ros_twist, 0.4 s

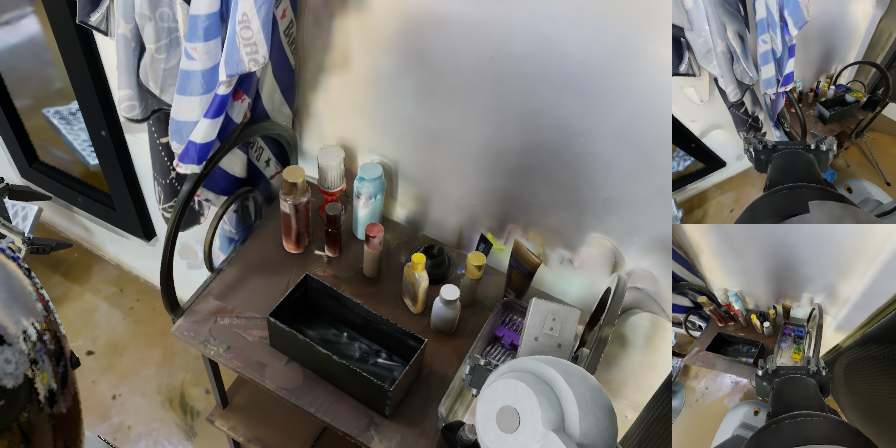R 432 -183 256, 56 16 -82, 27 -96 -1, 62. L 300 458 233, 75 -31 -59, -39 -92 -3, 102. Camera 17 -229 947, 54 38 -75, 58 -82 0

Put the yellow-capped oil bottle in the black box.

right_twist: {linear: {x: 0.043, y: 0.114, z: -0.002}, angular: {x: -0.04, y: 0.02, z: 0.51}}
right_gripper: {position: 0.042}
left_twist: {linear: {x: 0.000, y: 0.000, z: 0.000}, angular: {x: 0.00, y: 0.00, z: 0.00}}
left_gripper: {position: 0.102}
